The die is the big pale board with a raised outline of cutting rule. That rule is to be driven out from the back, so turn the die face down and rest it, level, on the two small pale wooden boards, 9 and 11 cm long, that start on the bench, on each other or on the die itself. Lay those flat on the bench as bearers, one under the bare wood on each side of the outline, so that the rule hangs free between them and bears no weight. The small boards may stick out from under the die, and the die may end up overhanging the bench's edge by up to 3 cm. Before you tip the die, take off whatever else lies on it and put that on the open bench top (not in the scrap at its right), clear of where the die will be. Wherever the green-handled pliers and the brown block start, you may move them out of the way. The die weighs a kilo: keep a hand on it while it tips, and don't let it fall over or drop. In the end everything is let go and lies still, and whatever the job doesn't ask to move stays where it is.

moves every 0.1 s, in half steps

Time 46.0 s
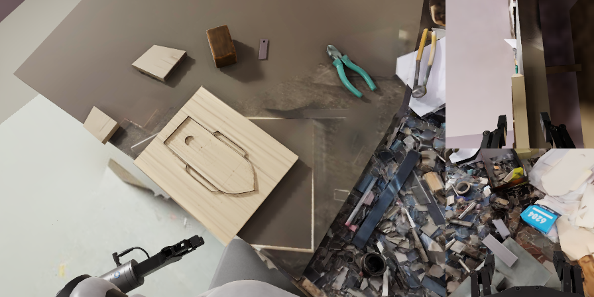C568 R656640248490558581599502511073e600618147 L466672266589502545497600500042e390607191

L552494525
L545496522e519538489
L534496517e521532485
L524496514
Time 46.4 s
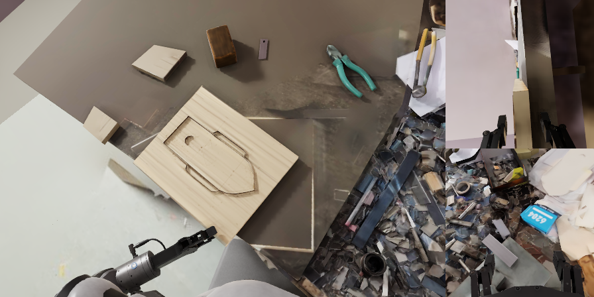C568 R656640248490558581599502511073e600618147 L473672270589501545498600501042e392613189

L513498506501500497460
L505498501501500497460
L500500500500500500471
L500498500500500500482
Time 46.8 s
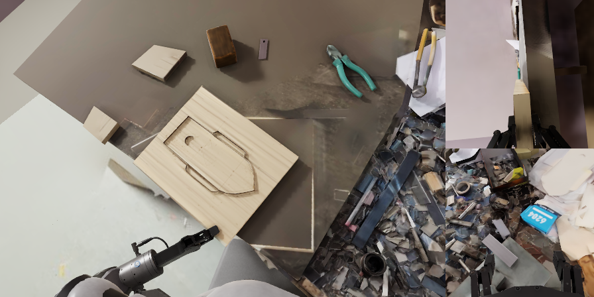C568 R656640248490558581599502511073e600618147 L474672271589501545499600501019e393614189

L500498500500500500482
L500498500500500500482
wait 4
L500482500496500493490
L500466500490500487490
L497450502487500482490
L495442503484500481490
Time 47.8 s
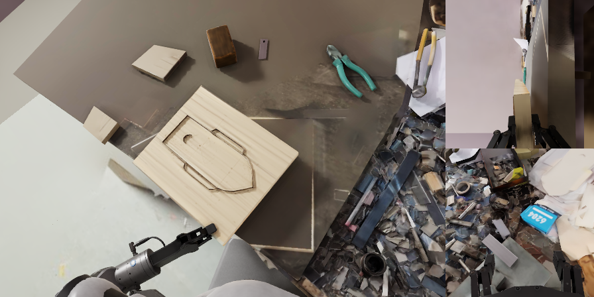C568 R656640248490558581599502511073e600618147 L474664271589496546508599493019e392610189

L491428508482502478490e507472484
L488418512479502476490e514470480
L481410518477500472490
L476406521473500470490
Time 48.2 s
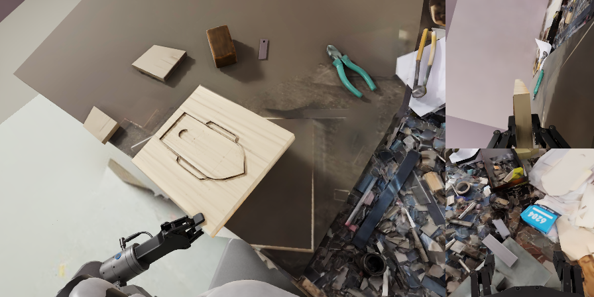C568 R656640248490558581599502511073e600618147 L470647274587486547527593476019e394604186

L471412526474500471490e517474481
L468418528477500472490e529492471
L466430529480500474490
L467440527481500476490
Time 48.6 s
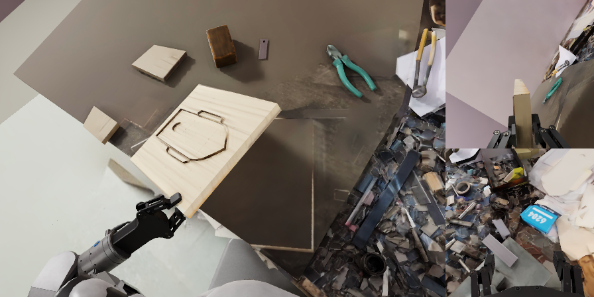C568 R656640248490558581599502511073e600618147 L464631281583477551546580461019e397601183

L469448526485500479490
L470456525486500480490
L469458526486500480490
L469460526487502482490
